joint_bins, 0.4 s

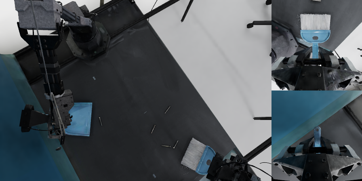R joints -32 22 14 -37 62 112, 310 -186 72, 44 -32 -84, -57 -82 1, 22. L joints -62 -20 52 4 57 -94, -177 357 97, 3 -5 -100, -87 -50 0, 24. Camera 11 9 792, -10 -15 -98, -85 53 0

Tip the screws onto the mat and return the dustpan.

134 136 130 126 123 139 0 128 128 128 128 128 128 0
